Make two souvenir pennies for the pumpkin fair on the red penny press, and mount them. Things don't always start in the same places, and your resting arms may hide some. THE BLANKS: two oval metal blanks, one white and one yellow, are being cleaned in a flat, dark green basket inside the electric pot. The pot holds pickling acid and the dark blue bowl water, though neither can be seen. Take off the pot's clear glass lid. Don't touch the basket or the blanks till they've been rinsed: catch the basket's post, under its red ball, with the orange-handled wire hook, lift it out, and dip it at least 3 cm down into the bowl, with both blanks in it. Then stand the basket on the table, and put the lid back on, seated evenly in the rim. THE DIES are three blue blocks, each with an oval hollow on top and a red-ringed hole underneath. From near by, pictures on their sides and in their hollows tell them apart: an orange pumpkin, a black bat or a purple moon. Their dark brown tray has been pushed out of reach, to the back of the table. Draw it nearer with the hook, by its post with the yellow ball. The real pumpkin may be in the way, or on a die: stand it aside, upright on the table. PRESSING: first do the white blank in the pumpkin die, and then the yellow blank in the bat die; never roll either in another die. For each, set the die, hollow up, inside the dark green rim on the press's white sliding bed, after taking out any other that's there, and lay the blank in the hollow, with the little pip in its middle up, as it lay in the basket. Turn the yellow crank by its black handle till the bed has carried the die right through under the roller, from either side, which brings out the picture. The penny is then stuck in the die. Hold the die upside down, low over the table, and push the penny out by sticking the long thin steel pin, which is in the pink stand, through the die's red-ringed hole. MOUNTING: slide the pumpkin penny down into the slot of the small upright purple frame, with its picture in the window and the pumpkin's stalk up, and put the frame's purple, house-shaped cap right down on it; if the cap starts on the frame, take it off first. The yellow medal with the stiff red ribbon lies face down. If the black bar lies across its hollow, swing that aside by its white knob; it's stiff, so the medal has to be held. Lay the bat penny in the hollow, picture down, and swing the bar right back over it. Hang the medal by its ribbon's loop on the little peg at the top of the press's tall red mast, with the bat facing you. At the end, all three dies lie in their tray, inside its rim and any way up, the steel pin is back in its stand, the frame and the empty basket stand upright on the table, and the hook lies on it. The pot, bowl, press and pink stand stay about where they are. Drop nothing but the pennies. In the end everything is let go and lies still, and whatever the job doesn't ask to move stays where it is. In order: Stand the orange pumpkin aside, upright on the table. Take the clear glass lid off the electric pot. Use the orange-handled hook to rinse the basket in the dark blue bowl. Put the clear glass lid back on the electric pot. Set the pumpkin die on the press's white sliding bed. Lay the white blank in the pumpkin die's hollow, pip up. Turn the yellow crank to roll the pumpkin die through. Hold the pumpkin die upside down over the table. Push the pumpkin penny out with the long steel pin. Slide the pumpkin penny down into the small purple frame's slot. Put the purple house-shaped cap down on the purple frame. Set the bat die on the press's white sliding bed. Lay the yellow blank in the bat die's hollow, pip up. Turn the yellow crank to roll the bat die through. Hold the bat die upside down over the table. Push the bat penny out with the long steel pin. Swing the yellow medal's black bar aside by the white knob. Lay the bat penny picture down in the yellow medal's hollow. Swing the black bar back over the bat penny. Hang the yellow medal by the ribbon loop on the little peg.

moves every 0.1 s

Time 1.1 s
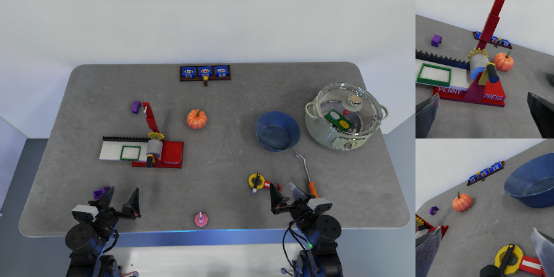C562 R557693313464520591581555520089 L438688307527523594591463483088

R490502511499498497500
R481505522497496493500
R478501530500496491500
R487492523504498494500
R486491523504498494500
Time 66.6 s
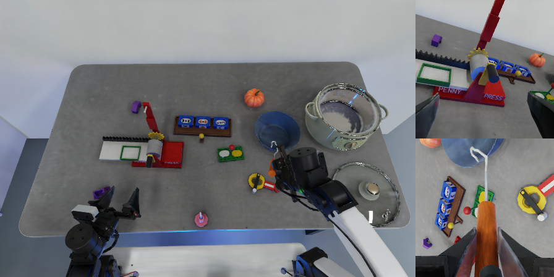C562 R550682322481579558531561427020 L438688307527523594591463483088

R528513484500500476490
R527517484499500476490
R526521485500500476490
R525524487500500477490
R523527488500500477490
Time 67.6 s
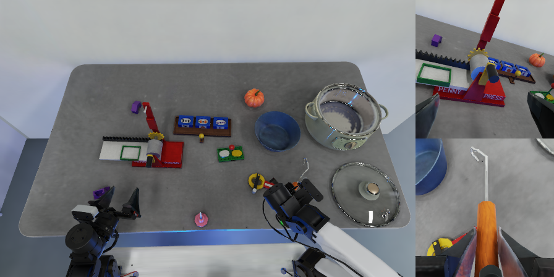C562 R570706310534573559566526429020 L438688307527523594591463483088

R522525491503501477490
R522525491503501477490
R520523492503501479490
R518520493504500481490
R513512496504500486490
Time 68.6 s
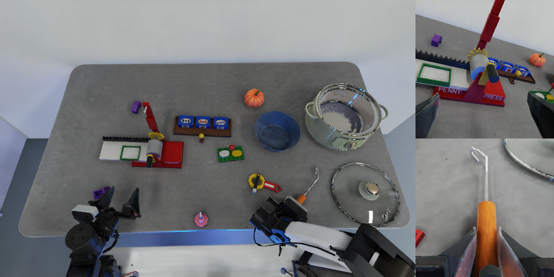C562 R579725304559553560571500430020 L438688307527523594591463483088

R505504500502500497490
R504504500502500497490
R504504499501500497490
R504506498
R504505497
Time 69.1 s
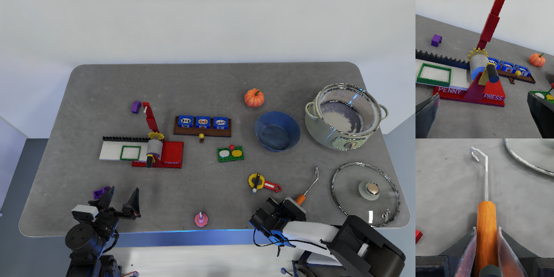C562 R580727305560550562571501430020 L438688307527523594591463483088

R503504497499500499521
R503504496498500499521
R503503496498500499518
R504501496
R504501496
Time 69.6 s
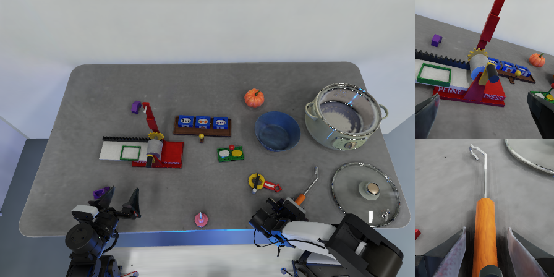C562 R580727305560550562571501430040 L438688307527523594591463483088

R503501498
R502500499
hold
hold
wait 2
R499481496
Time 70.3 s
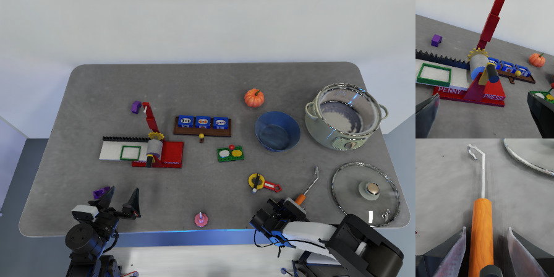C562 R580726304560550562571500430040 L438688307527523594591463483088

R499462491499501500500
R516468492498502500500
R534484494496503500500
R537494500495501501500
R520496504496498500500
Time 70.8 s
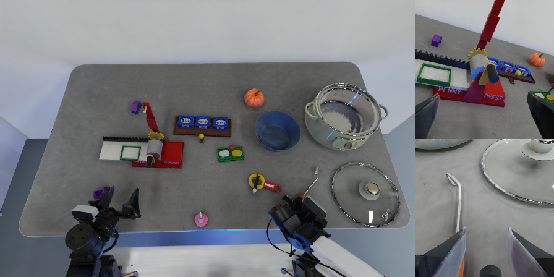C562 R591716302562553558567502426040 L438688307527523594591463483088

R519496506497496500530
R528495506497498501530
R533492508498498502519
R519493508498496501500
R519492509499495501500
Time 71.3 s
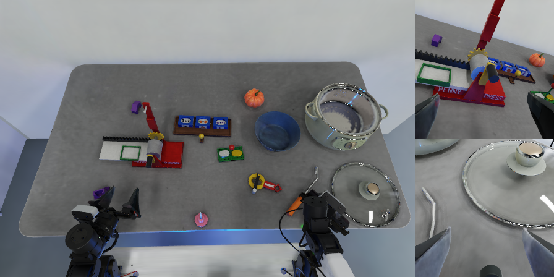C562 R604715303562558554566499425069 L438688307527523594591463483088

R528492508499498502500
R535488510
R522488511502497501500
R523487512502497500500
R530487510501498501500
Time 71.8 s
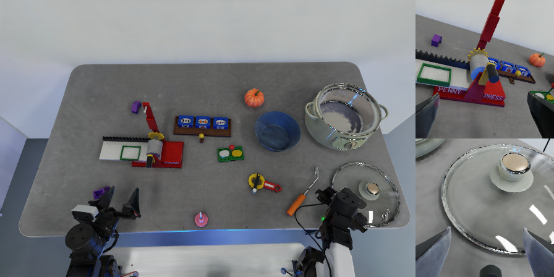C562 R617714304560562550565498424070 L438688307527523594591463483088

R535486510502499500500
R525487510503498499500
R521488509502498499500
R521489508
R520489509502499499500
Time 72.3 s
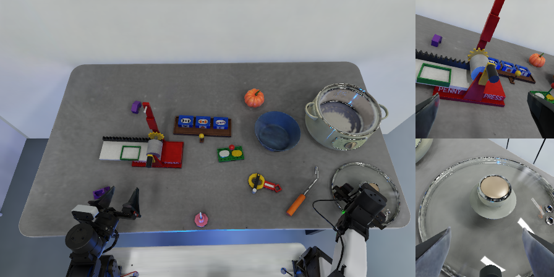C562 R629712306559565548564498423070 L438688307527523594591463483088

R516490508
R514490507
R512491506503499499500
R511491506
R510491507
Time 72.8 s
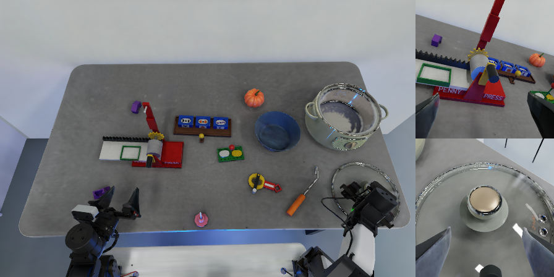C562 R634711306558566548564499423070 L438688307527523594591463483088

R510491507502499499500
R510491506
R507493505
R503495505
R502494505
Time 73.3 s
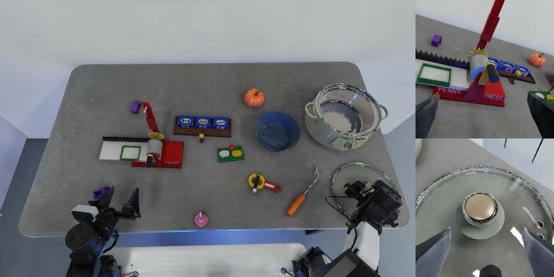C562 R636710307558566548564499423070 L438688307527523594591463483088

R502494505
R502494505
R502494505
R502495504
R502496503
R501498502
hold
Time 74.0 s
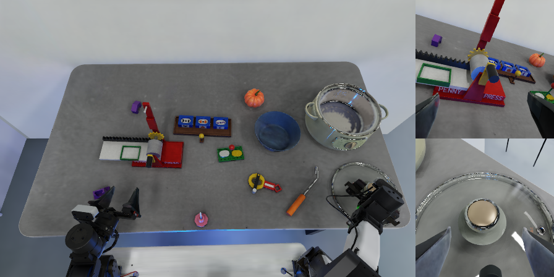C562 R637709308559564549564500424070 L438688307527523594591463483088

hold
hold
R505508506
R509514512
R508510510
R509506508
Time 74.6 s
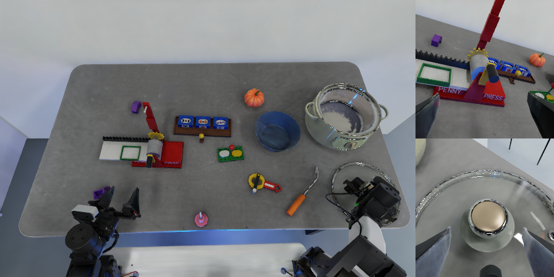C562 R639713312557565550566500425070 L438688307527523594591463483088

R510507507
R509508506
R507504504
R506503502
R505504502
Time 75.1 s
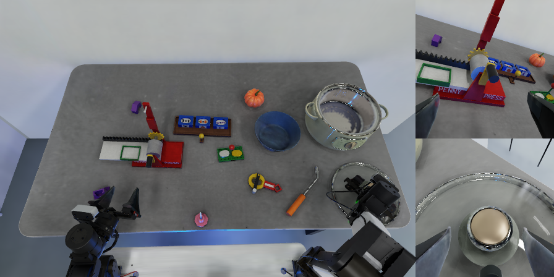C562 R641716314558565550566500425070 L438688307527523594591463483088

R505505502
R506505502
R506505502
R505504502
R504502500500501500460
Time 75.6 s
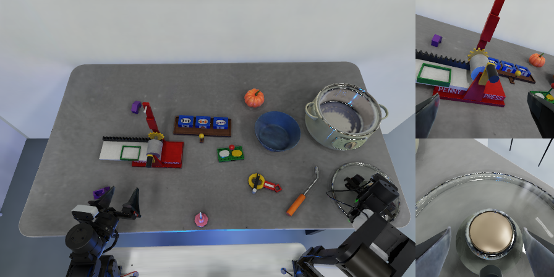C562 R643719316558564550566500425063 L438688307527523594591463483088

R502500499500501500460
R501500499500501500460
R500501499500501500460
R500501499500501500460
R500500500500501500460
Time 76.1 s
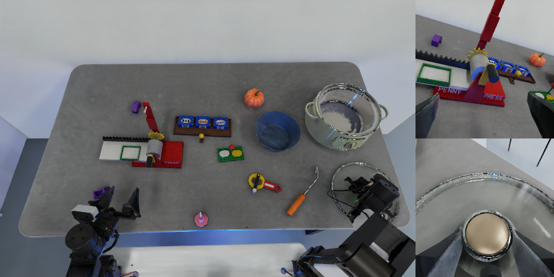C562 R644719316558564550565500424046 L438688307527523594591463483088

hold
hold
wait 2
R500490499
R501480498
R502463496
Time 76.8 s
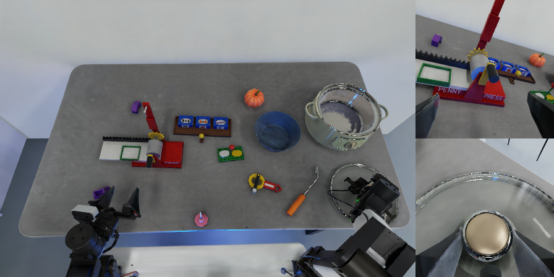C562 R642717314556568547565500424046 L438688307527523594591463483088

R506448497502500497490
R509437498503499495490
R508437497503499495490
R506440495502499496490
R505440495502499496490
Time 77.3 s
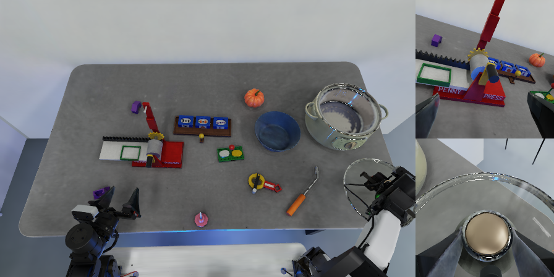C562 R643695310556568547564500423046 L438688307527523594591463483088

R505439496502499496490
R505439497503498495490
R503449509503496495490
R501459521503494495490
R499472534503493496490
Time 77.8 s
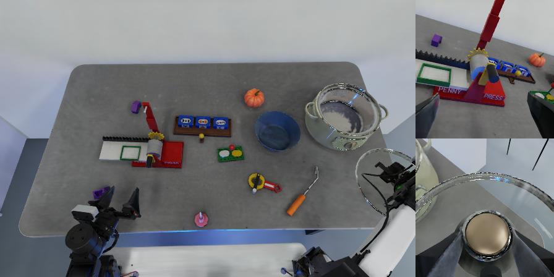C562 R643677313554569549567500426046 L438688307527523594591463483088

R500480540503493496490
R501483537503495495490
R502482537504495494490
R504479539505495493490
R505479539506495494490
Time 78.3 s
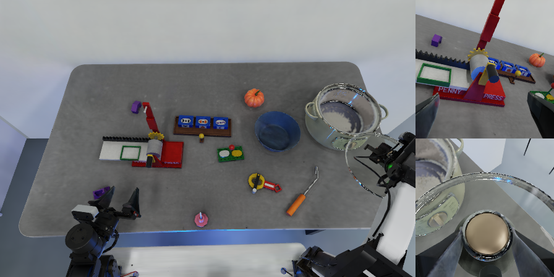C562 R639678329547571553575500433046 L438688307527523594591463483088

R504479540506495494490
R503479542506495494490
R503479539506495494490
R503478540507495494490
R503479542506494494490
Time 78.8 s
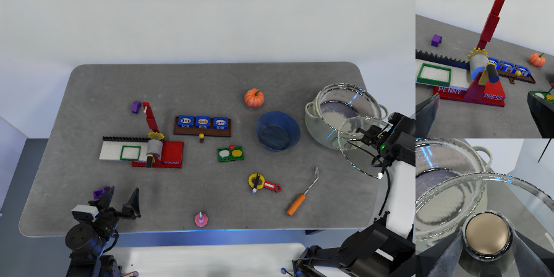C562 R637678345542570557580500440046 L438688307527523594591463483088

R503479540506494495490
R502479541506494495490
R501479542506494495490
R500481540506494496490
R500481540506494496490
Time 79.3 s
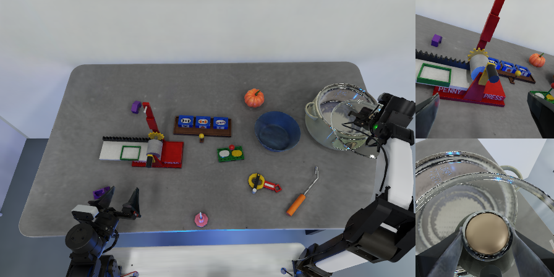C562 R634677362537570562585501448046 L438688307527523594591463483088

R501481541506494496490
R500481539506494496490
R499481540505494496490
R499482542505493496490
R499482538506493496490
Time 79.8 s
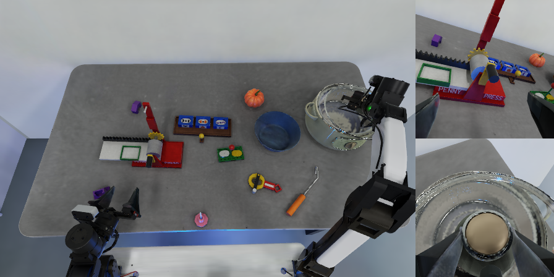C562 R632677379531569565590501456046 L438688307527523594591463483088

R500489531505494497490
R501494527505496497490
R502492520505497496490
R502493513506498496490
R505492509507499496490
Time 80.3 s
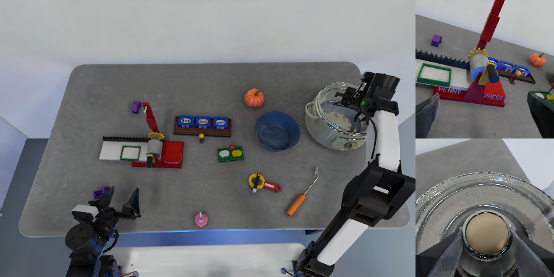C562 R631683385528571565592501460046 L438688307527523594591463483088

R505494509507499496490
R505491508507499496490
R505488509508499496490
R505487509508499496490
R504488508507499496490
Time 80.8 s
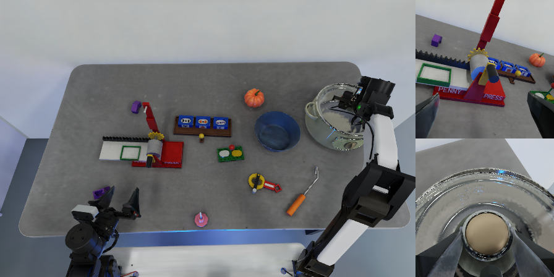C562 R631686385528569566592501460046 L438688307527523594591463483088

R504490508506500496490
R504493507505500497490
R504494506505500497490
R504494506504500498490
R504493506504499498490
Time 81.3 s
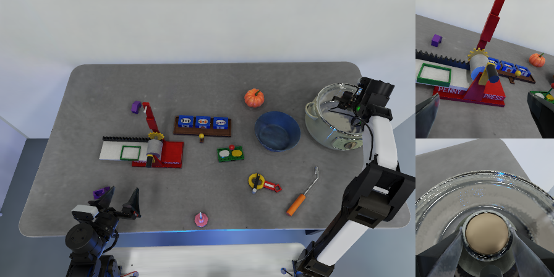C562 R631686386529568568592501460046 L438688307527523594591463483088

R504494506503499498490
R504494506503500498490
R504494506503500498490
R504494506503500498490
R503494504503500498490
R502494503
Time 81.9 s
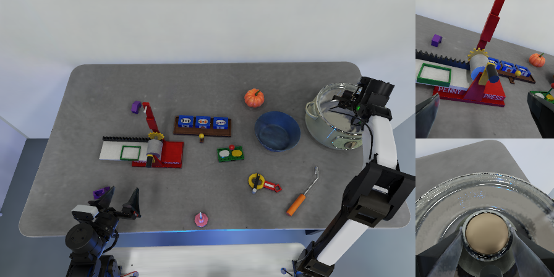C562 R631686387529567569592501461046 L438688307527523594591463483088

R501495502
R501495501
R501495501
R501496502
R500496502
R501496501
R501496501
R501497501
R499501497
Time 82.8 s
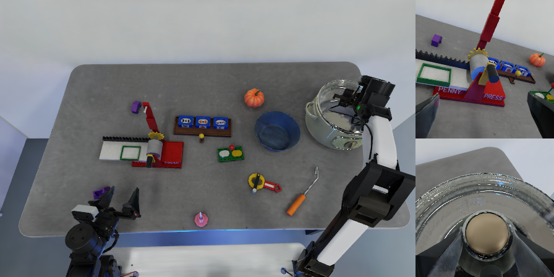C562 R632685388530564571592501461046 L438688307527523594591463483088

R499502497
R499502497
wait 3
R500500500
R500502500
R500503500
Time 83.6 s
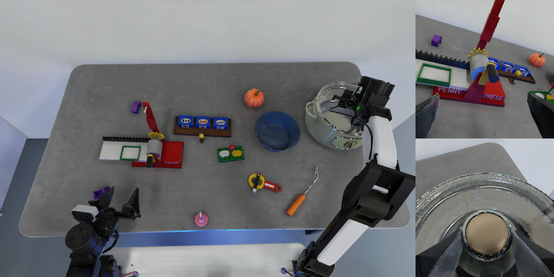C562 R631686387529566570592501461046 L438688307527523594591463483088

R500505500
R500505501
R500506501
R500505500
R500505500
